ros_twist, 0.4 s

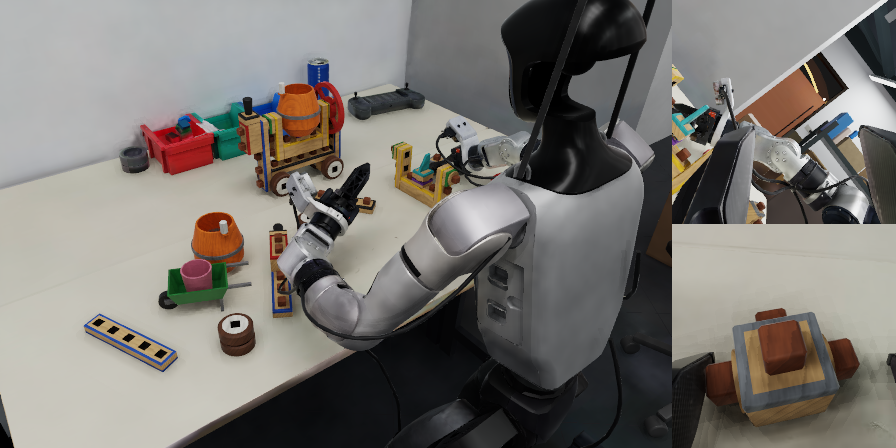R 447 -277 17, 86 10 -51, 11 -99 -1, 75. L 314 59 162, 34 -86 38, -62 10 78, 44. Camera -325 574 625, 67 -49 -57, -59 -81 0

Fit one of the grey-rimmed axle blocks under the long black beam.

right_twist: {linear: {x: 0.001, y: 0.001, z: 0.001}, angular: {x: 0.00, y: 0.00, z: 0.00}}
right_gripper: {position: 0.076}
left_twist: {linear: {x: 0.000, y: 0.000, z: 0.000}, angular: {x: 0.00, y: 0.00, z: 0.00}}
left_gripper: {position: 0.045}
